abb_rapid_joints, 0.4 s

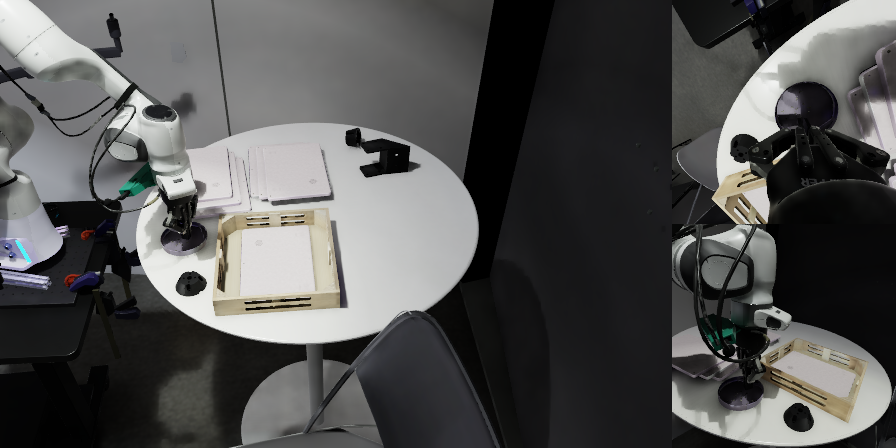R joints -11 -1 -1 -144 1 143 6, 454 -96 37, 0 0 -100, 32 95 0, 7. Camera 828 -1202 1006, 0 76 -65, 100 0 0
MoveAbsJ [-10.6,-1.1,-1.1,-143.8,1.2,142.8,6.3], vmax, fine, tool0;
g_MoveTo 7.1;

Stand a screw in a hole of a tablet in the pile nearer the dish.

MoveAbsJ [-10.6,1.8,-1.1,-143.1,1.5,145.1,6.5], vmax, fine, tool0;
g_MoveTo 6.9;
